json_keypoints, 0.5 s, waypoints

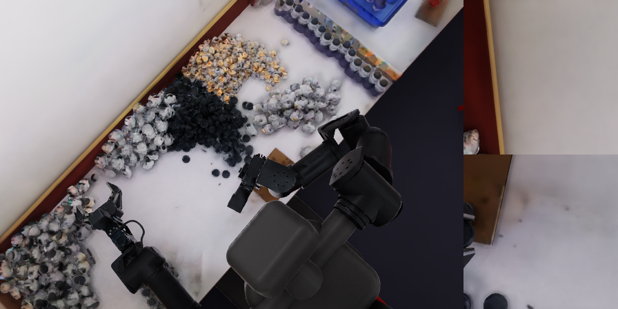R 222 -140 52, 0 0 -100, 98 22 0, 28. L 567 238 168, 96 -13 -24, -15 -99 -3, 107. Camera 175 7 1433, 11 -12 -99, -74 -67 0
{"right": {"points": [222.7, -139.8, 171.8, 198.9, -144.9, 51.9, 245.6, -134.5, 51.7]}, "left": {"points": [452.1, 254.3, 197.0, 558.1, 175.5, 165.8, 576.6, 300.7, 169.6]}}

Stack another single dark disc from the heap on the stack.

{"right": {"points": [204.5, -162.7, 170.5, 188.6, -165.2, 50.5, 220.4, -160.8, 50.5]}}
